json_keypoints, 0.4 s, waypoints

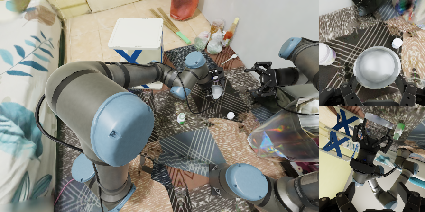R 389 -335 298, -8 99 -14, -91 -13 -40, 88. L 435 -243 122, 8 -49 -87, -100 -6 -6, 82. Camera -20 -12 790, 47 8 -88, 9 -100 -4
{"right": {"points": [398.7, -453.7, 315.0, 437.3, -328.1, 319.7, 339.9, -342.6, 276.3]}, "left": {"points": [426.1, -184.5, 225.7, 384.5, -246.3, 118.7, 485.7, -240.7, 124.3]}}

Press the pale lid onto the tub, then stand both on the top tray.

{"right": {"points": [398.1, -440.4, 303.2, 437.0, -315.1, 311.8, 337.8, -327.7, 272.1]}, "left": {"points": [388.9, -155.3, 244.2, 377.5, -267.6, 193.1, 436.4, -264.4, 210.0]}}
